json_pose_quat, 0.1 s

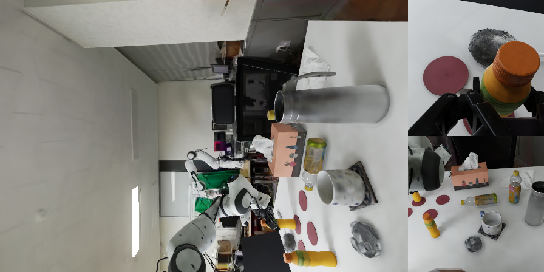R 676 344 105, -23 74 -63, 96 29 0, 47. Camera 102 -614 386, 81 58 7, 5 6 -100
{"arm": {"position": [0.676, 0.344, 0.105], "rotation": [0.348, -0.538, -0.725, -0.255], "gripper": 0.047}}

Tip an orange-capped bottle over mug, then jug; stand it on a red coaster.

{"arm": {"position": [0.673, 0.343, 0.106], "rotation": [0.349, -0.538, -0.724, -0.253], "gripper": 0.007}}
